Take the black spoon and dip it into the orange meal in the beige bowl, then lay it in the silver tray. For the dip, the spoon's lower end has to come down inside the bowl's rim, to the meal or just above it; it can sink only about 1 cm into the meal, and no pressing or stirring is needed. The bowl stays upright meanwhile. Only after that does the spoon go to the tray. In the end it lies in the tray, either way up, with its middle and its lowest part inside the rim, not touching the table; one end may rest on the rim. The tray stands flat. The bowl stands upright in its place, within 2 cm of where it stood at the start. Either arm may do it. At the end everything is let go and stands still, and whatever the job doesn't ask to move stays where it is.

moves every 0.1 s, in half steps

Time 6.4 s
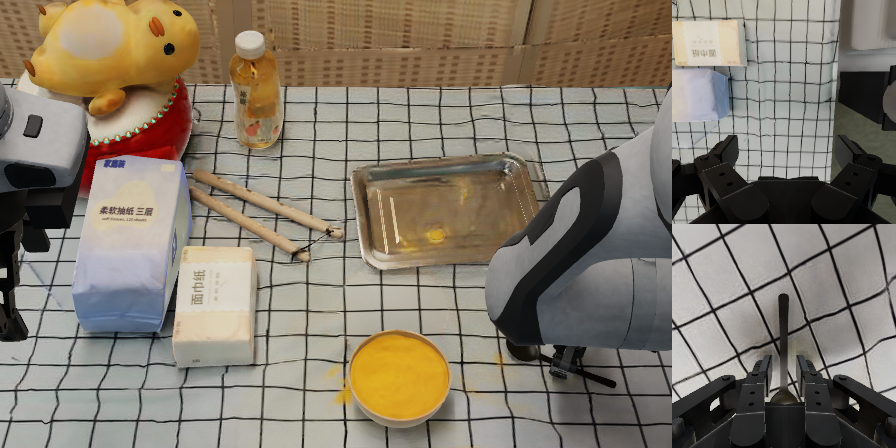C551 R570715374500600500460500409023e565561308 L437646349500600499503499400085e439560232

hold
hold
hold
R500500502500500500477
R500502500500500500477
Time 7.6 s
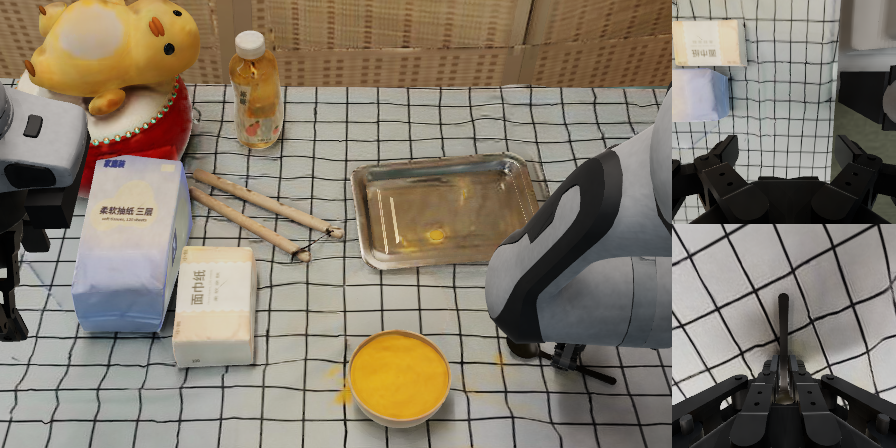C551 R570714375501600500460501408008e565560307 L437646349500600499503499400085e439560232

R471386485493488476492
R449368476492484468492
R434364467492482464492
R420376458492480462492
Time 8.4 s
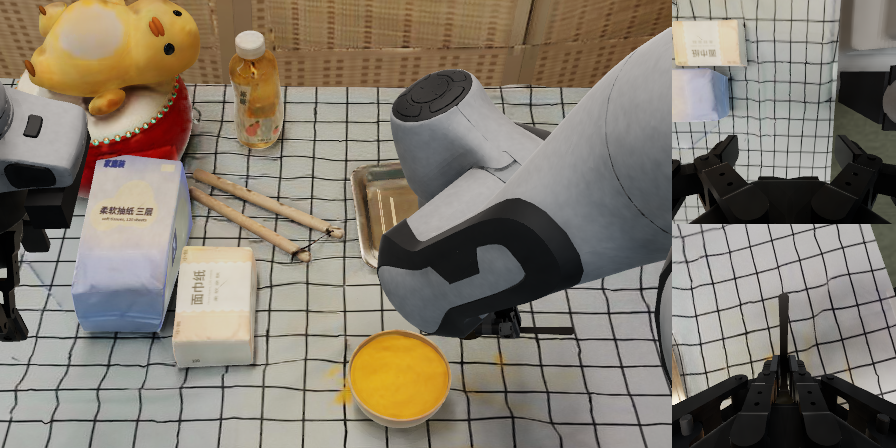C551 R550689370534594496478504402008e558554286 L437646349500600499503499400085e439560232

R443464467491488472492
R451470472491488474492
R455476474491490476492
R459484476491492478492
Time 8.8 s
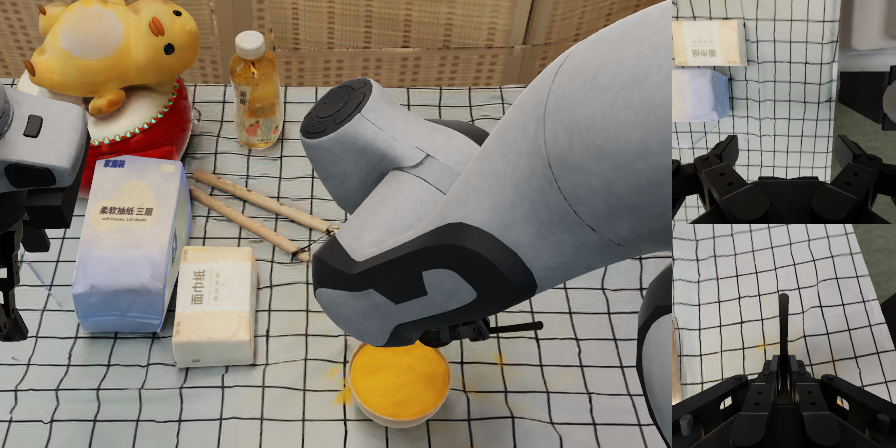C551 R540685366546589497486504401008e555554286 L437646349500600499503499400085e439560232

R465490480491492480492
R473494483491494482492
R479494485493494482492
R483494485493496484492
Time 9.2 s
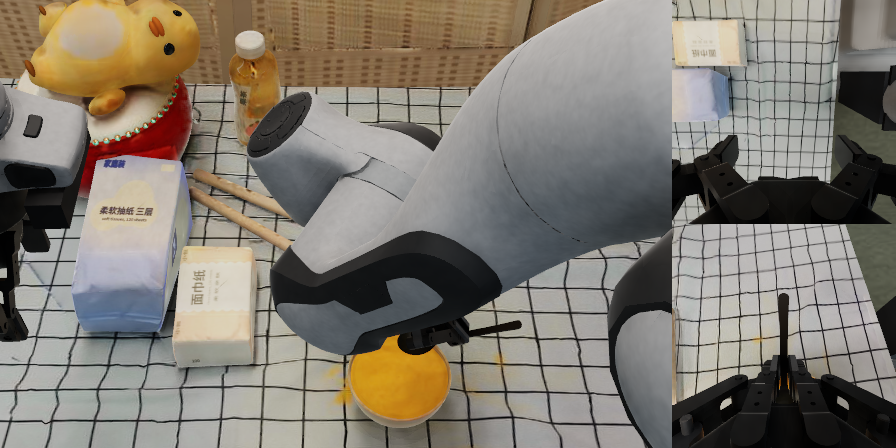C551 R535685365552585497490503401008e552555289 L437646349500600499503499400085e439560232

R485492485493496484492
R487492485493496484492
R487490485493496484492
R489490485495496486492
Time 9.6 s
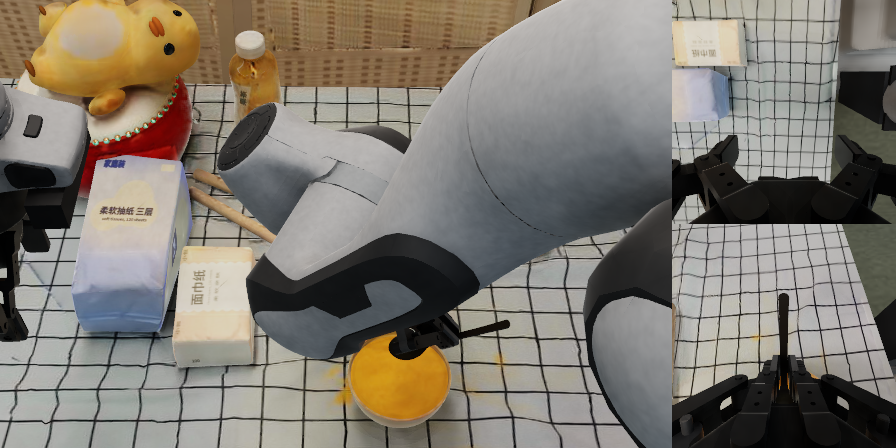C551 R532685364557582498493502400008e551556291 L437646349500600499503499400085e439560232

R493490486494498490492
R499490488496500492492
R505488488496500492492
R507488488496500494492
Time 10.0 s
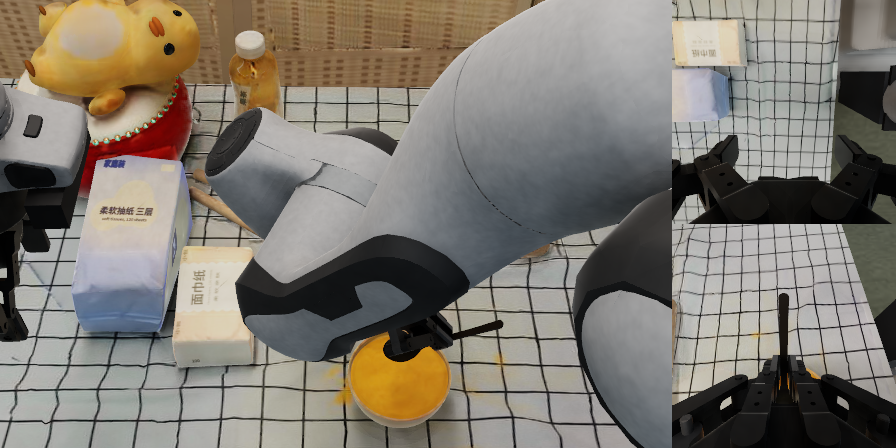C551 R531685364558582498494502400008e550556293 L437646349500600499503499400085e439560232

R507488488496500494492
R507488488496500494492
R507488488496500494492
R507488488496500494492
R507488488496500494492
R505488488496500494492
R500490492
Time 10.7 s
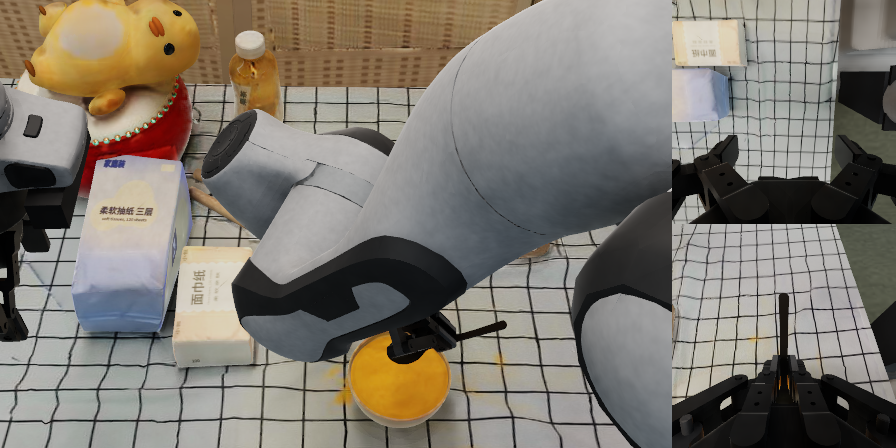C551 R531684363560580497494501400008e550556292 L437646349500600499503499400085e439560232

R500494496
R500496498
R502498498
R502498496
R502498496
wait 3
R502520498
R500538498
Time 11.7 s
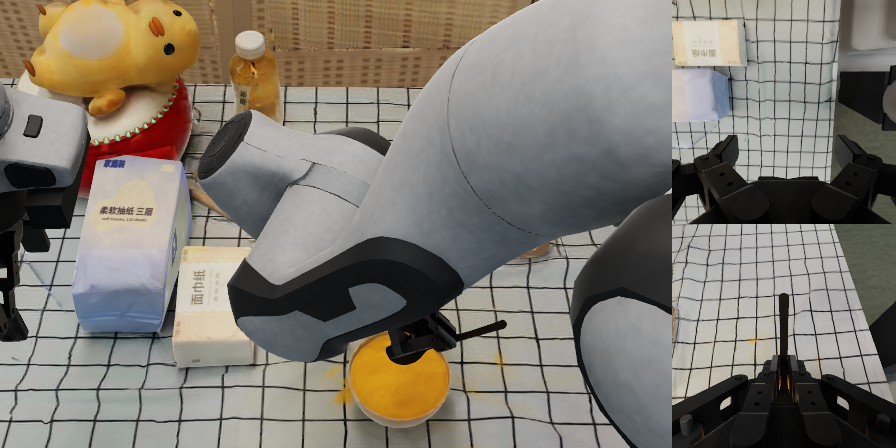C551 R531684363561579496494500400008e549556293 L437646349500600499503499400085e439560232

R500552498
R500554500
R498554502
R498546504
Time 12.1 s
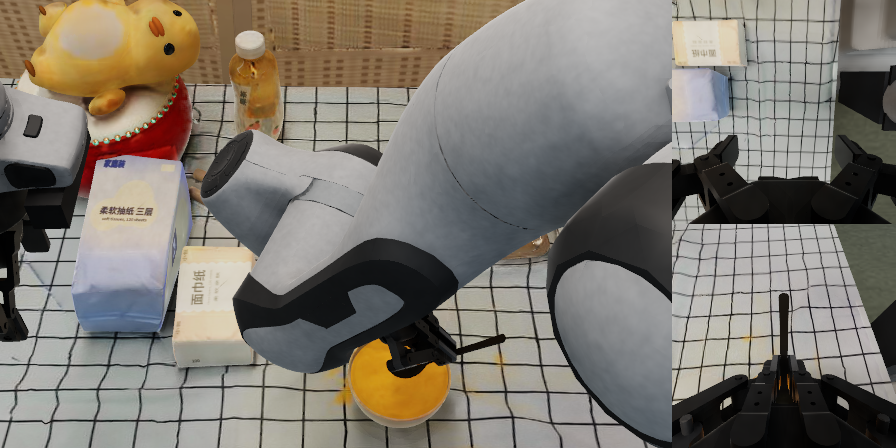C551 R532690362562579495493499400008e548558297 L437646349500600499503499400085e439560232

R496540506
R496534506
R494530508
R494524508
